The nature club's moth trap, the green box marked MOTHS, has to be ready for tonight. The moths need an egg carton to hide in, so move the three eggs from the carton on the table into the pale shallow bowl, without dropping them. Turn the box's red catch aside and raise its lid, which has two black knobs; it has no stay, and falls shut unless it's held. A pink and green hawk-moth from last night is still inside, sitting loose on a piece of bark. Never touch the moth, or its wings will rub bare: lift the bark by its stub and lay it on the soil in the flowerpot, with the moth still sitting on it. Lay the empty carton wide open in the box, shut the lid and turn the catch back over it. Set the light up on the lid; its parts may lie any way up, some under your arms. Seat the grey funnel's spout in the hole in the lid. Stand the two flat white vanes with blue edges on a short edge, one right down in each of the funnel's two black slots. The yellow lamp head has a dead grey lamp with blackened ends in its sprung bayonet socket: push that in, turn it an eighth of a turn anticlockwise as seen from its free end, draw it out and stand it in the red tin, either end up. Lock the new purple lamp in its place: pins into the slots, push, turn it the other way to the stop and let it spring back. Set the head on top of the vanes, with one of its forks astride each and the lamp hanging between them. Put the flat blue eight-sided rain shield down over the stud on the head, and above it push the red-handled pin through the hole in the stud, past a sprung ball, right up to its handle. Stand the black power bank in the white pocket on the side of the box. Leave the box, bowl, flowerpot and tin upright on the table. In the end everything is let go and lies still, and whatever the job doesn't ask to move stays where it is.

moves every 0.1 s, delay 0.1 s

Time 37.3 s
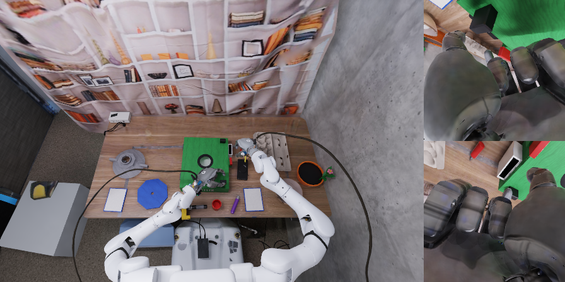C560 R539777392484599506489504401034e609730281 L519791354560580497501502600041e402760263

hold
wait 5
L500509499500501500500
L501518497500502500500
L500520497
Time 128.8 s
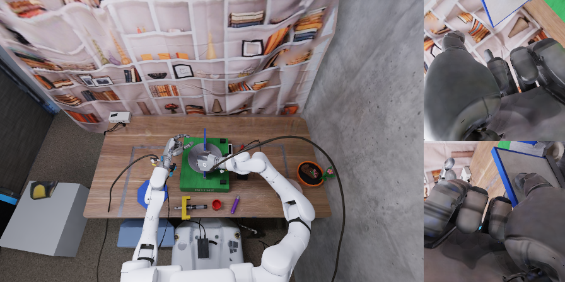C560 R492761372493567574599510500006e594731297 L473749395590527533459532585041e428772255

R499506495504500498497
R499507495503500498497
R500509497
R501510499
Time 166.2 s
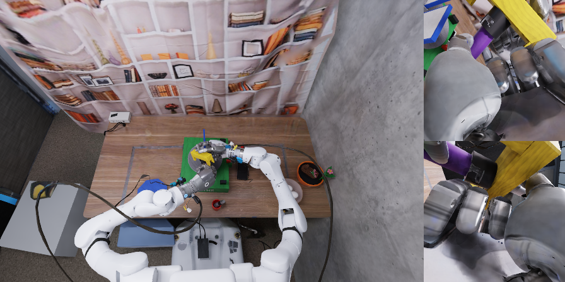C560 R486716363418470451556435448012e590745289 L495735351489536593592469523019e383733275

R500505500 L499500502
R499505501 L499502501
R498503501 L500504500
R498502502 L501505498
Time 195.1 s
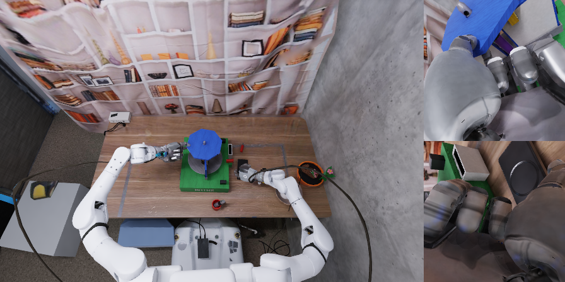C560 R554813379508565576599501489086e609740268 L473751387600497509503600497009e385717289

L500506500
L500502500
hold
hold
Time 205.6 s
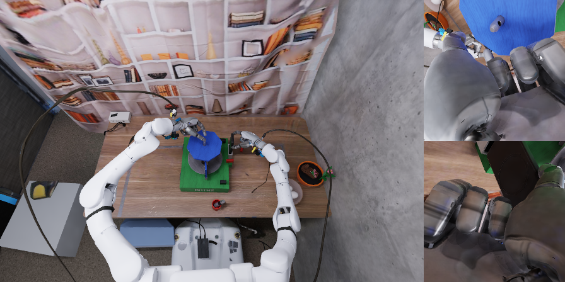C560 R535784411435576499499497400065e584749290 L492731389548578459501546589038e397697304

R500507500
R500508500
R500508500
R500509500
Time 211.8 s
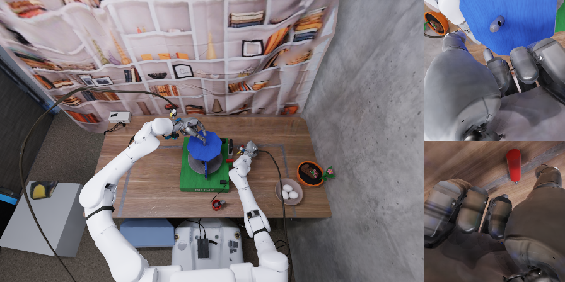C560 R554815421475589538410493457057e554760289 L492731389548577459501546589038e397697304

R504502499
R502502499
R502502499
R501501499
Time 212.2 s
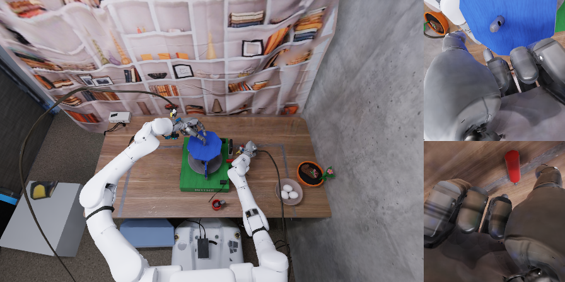C560 R555816421476590537410494457057e552759290 L492731389548577459501546589038e397697304

R501501499
R501501499
R501501499
R501501499
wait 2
R499510499
R497519499500499500500
R497522498
R500519498
R500511499
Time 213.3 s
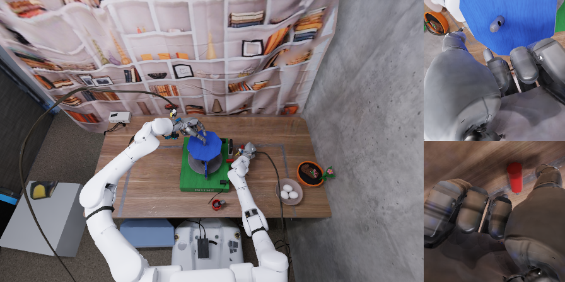C560 R554822420476590537410494456057e552759290 L492731389548577459501546589038e397697304

R500504499
R500502499500500501460
R499502499500500501460
R500502499499500500474
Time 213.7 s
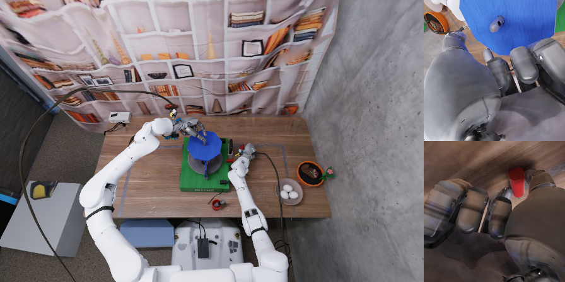C560 R554823420476590537410494456017e551759290 L492731389548577459501546589038e397697304

R500501499500500500486
R500501500500500500486
R500501500500500500486
R500496500
R500491499
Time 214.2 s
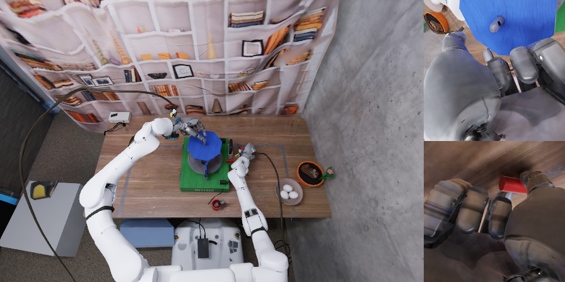C560 R554823420476590537410494456017e552759290 L492731389548577459501546589038e397697304

R500477500
R499467500
R499476502
R498490502
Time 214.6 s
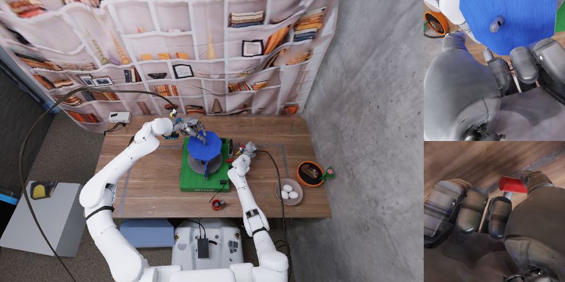C560 R554813420476590537410494456017e553760289 L492731389548577459501546589038e397697304

hold
hold
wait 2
R497487500502496500490
R495472499504491499490
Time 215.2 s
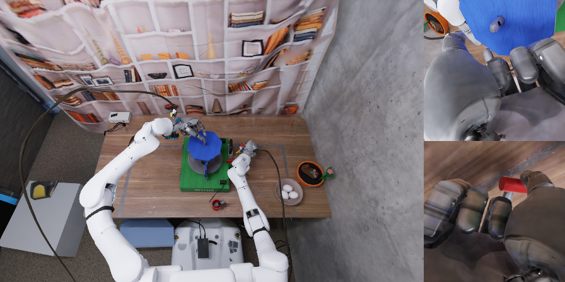C560 R553812420474589537411494454017e556760288 L492731389548577459501546589038e397697304

R493457498507488498490
R488450495508485499490
R484447492508485499490
R484447489508486498490
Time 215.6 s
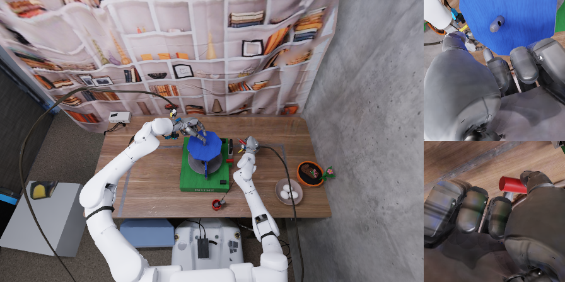C560 R551793418469586540421500438017e567762283 L492731389548577459501546589038e397697304

R480449487507485498490
R480450485507486498490
R479451483507486498490
R478452482506486498490
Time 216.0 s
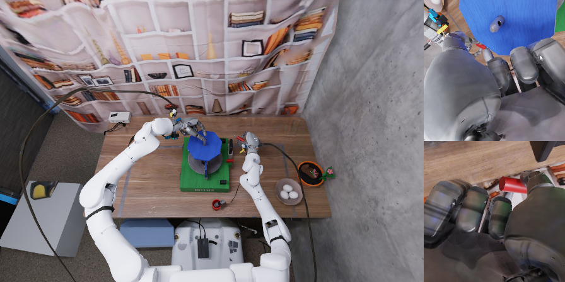C560 R542773412463583541436508424017e578762278 L492731389548577459501546589038e397697304

R479452481506487498490
R477452480507486498490
R475456478507485497490e523488495
R474458478506486496490e522487497
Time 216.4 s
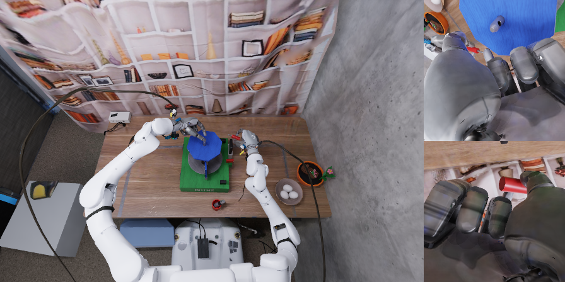C560 R532754402457581538455518412017e588758276 L492731389548577459501546589038e397697304

R470461477507485495490
R465462476508483495490
R464477478508481493490
R462490481509480491490
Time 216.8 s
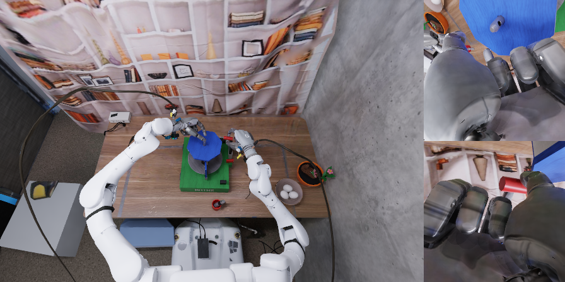C560 R519743393454581536478529407017e593755275 L492731389548577459501546589038e397697304

R473505489505487494490
R483515496502495497490
R490516499
R491513499
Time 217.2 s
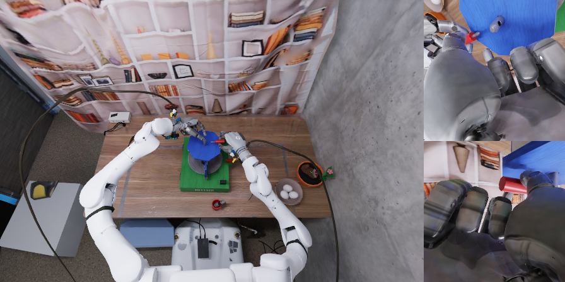C560 R511746390455582535490535407017e595754274 L492731389548577459501546589038e397697304

R495507500
R498503500
hold
hold
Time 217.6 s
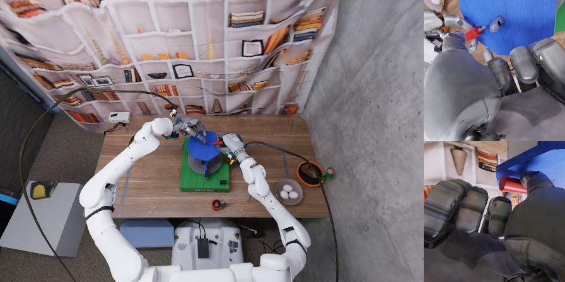C560 R510748390455582535491535407017e593755274 L492731389548577459501546589038e396698303

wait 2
R497499501 L500506500506500500500
R494499502500502500490 L500513500512500500500
R492499502 L500523497516501500500
R490498499 L501527496519502499500
R492498499 L502527494516502499500
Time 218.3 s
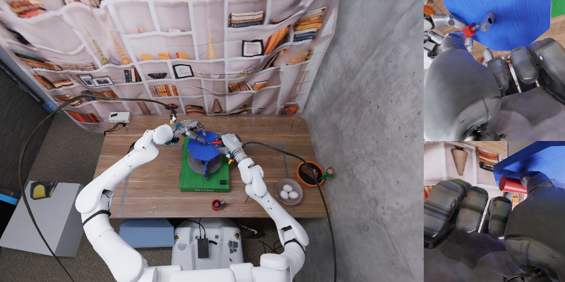C560 R507748390456582536489535407017e592756275 L492737391548585479500524597038e391703299

R493498500 L502527494512501499500
R493499500 L502521495506501500500
R494499500 L500518496
R496500499 L500511498
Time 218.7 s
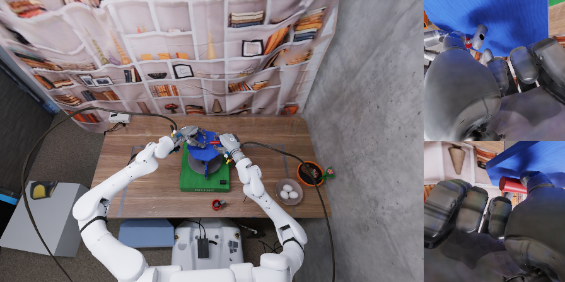C560 R505748390455582536489535407017e591756276 L493745389548587488501513599038e387709294

R499499500 L500510499
R499499500 L499506500
L499503500
L499501500500500500460
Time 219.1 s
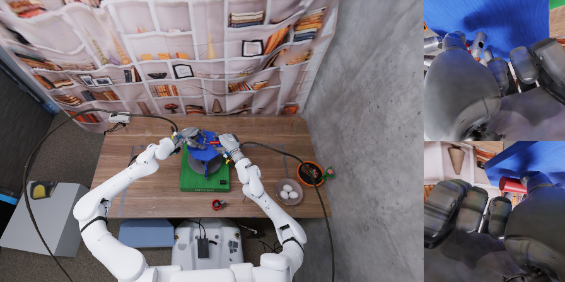C560 R505748390455582536489535407017e590756276 L493747389548587488501513599038e387710294

L500501500500500500460
L500501500500500500489
L499501500500500500489
L500501500500500500489
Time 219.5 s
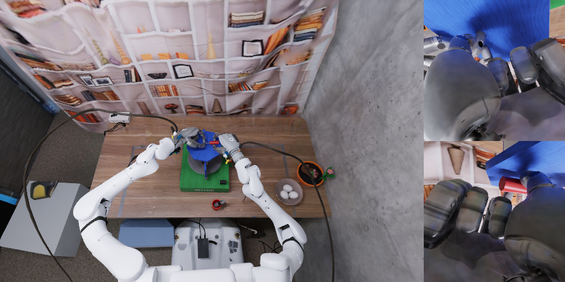C560 R505747390455582536489535407017e590756277 L493747389548587488501513599014e387710294

R496500500
R492500500
R490500499
R490500499
R489500499
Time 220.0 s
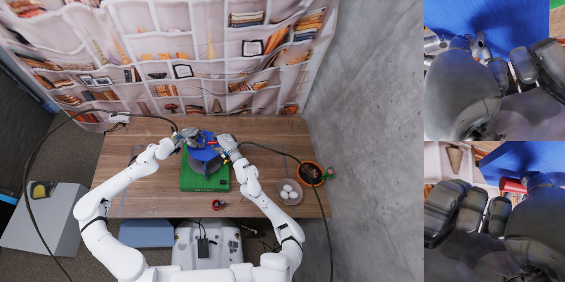C560 R502747390456582536488535407017e588756278 L492747389548587488501513599014e387710294

R488500499
R492499499
R497499499
R498500499
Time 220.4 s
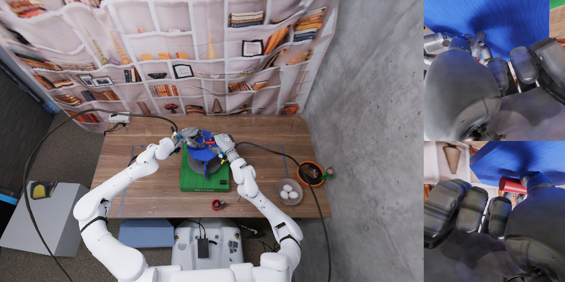C560 R499747390456582536488535407017e587757279 L492747389548587488501513599014e387710294

R498500499
R498500499
R498500499
R498500499
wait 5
R499499500500500500522 L500500500500500500525
R499500500500500500522 L500500500500500500525
R499500500500500500515 L500500499500500500517
R504500502 L500498500
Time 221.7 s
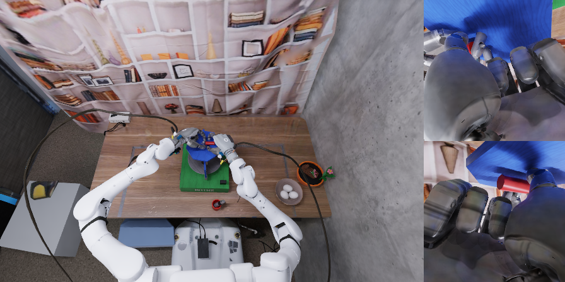C560 R498747389455582536489535407033e587757279 L493748389548587487501514599033e387710294

R504500502 L499498501
R504500502 L499498502
R504500502 L499498502
R504500502 L498498502
R504500502 L499498502
R504500502 L499498502
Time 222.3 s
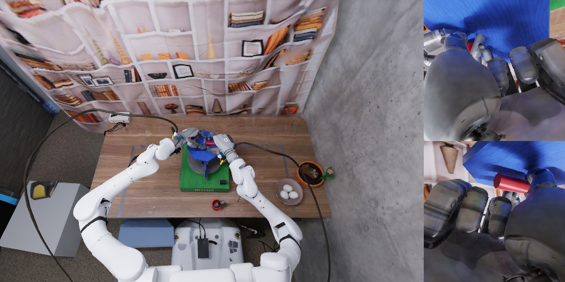C560 R498747389455582536489535407033e587757279 L493748389548587487502514599034e387710294

R503500501 L499498501
R503500501 L499498501
R502499501 L499498501
R502500501 L499498502
R502500501 L499498502
R502500501 L499498501
R502500501 L499498501
R502500501 L499498501
L499498501
L499498501
L499498501
L500498501
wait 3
R504490497 L495487502
R507481493 L490475503
R511472492 L480471506501499500500
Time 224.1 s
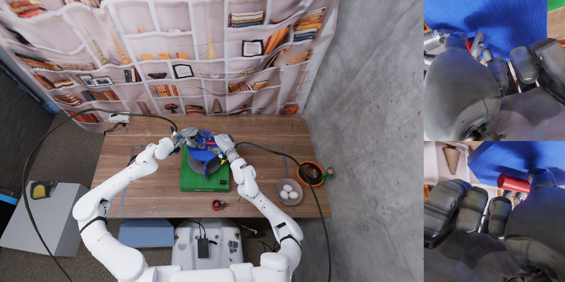C560 R500745388456582535489534407033e588756279 L491744389548587487502514599034e386708293

R513471492501500501500 L474474506501498500500
R523473494501501502500 L463486505
R531475495502501503500 L456495504
R522486497 L470501504
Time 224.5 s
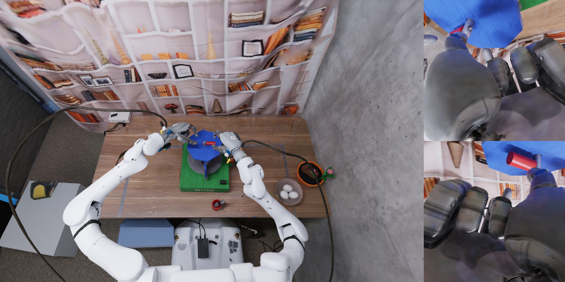C560 R508735386454581536488534407033e592753278 L477737390548587489500513599034e382705289

R509495499 L490501502
L502500498
hold
hold
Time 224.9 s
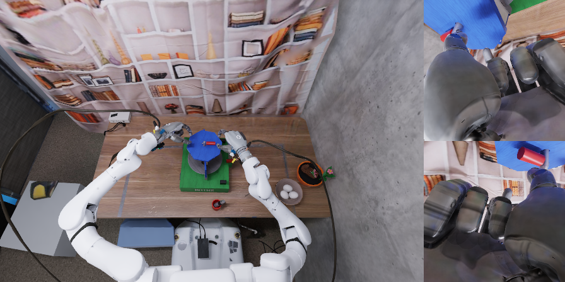C560 R511734386454581537487535407033e594753276 L474738391548587489500513599034e380704287

hold
hold
hold
hold
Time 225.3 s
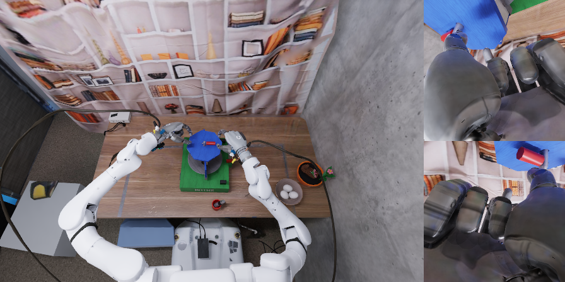C560 R511734386454580537487535407033e594753276 L474738391548587489500513599034e380704287

hold
hold
hold
hold
